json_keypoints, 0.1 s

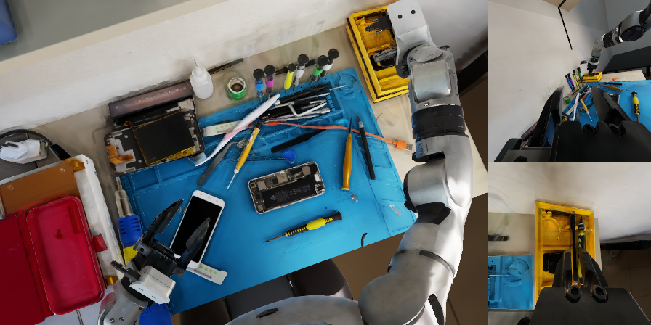R 376 -366 49, 55 -18 -81, -2 -98 20, 11. L 201 49 163, 55 -82 15, -75 -56 -35, 41. Camera 131 -5 867, 16 -6 -99, -32 -95 0
{"right": {"points": [309.7, -344.6, 147.0, 376.2, -351.4, 46.1, 375.5, -381.6, 52.4]}, "left": {"points": [135.4, 147.7, 145.1, 178.2, 31.9, 152.6, 223.6, 65.9, 173.8]}}

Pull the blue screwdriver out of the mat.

{"right": {"points": [308.2, -344.2, 161.1, 374.5, -351.0, 60.2, 373.8, -380.5, 66.2]}, "left": {"points": [135.4, 147.8, 145.1, 178.6, 32.2, 152.8, 223.4, 65.8, 173.7]}}
